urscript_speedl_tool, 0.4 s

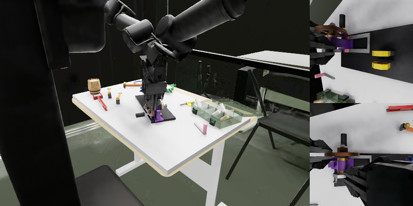R -10 317 708, -7 97 24, 95 -1 32, 8. L 17 309 780, 17 87 -47, 95 -1 32, 8. Camera 402, 0 40 92, 100 0 0

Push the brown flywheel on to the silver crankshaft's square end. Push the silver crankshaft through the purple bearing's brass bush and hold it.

speedl(in_tool([-0.001, 0.004, 0.000, 0.01, 0.00, 0.00]), a=5) # right
rq_move(255) # right
speedl(in_tool([0.000, 0.000, 0.000, 0.00, 0.00, 0.00]), a=5) # left
rq_move(255) # left
